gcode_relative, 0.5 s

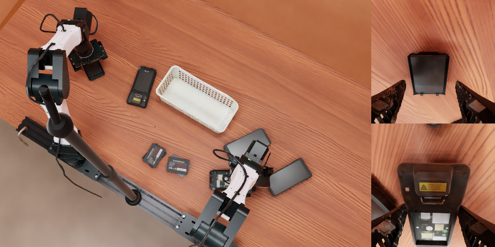R 215 -247 23, 3 2 -100, -86 -51 -3, 70. L 309 405 37, 1 0 -100, 84 -54 1, 76. Camera -54 -205 1394, 24 15 -96, 52 -85 0

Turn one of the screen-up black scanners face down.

T1 G91 G1 X-1.0 Y-0.2 Z-0.7 A0.0 B0.2 C-0.1 S49.1
T2 G91 G1 X0.2 Y0.3 Z-0.7 A0.0 B0.1 C0.0 S75.9
